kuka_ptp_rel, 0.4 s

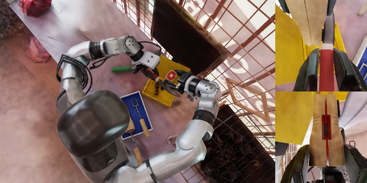R joints -116 -35 121 43 -85 14 -66, 332 32 166, -15 76 -63, -98 -20 0, 42. L joints -58 65 -30 -8 -42 42 -58, 299 75 131, 15 -77 -62, -98 -20 2, 18. Camera 89 -77 867, 16 20 -97, 78 -63 0

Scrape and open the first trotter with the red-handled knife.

R: PTP_REL {A1 0.05, A2 -0.03, A3 0.15, A4 -0.04, A5 -0.13, A6 0.11, A7 0.22}
R: GRIP(0.0)
L: PTP_REL {A1 4.17, A2 -0.89, A3 -0.82, A4 0.93, A5 2.11, A6 -4.65, A7 0.65}
L: GRIP(0.0)
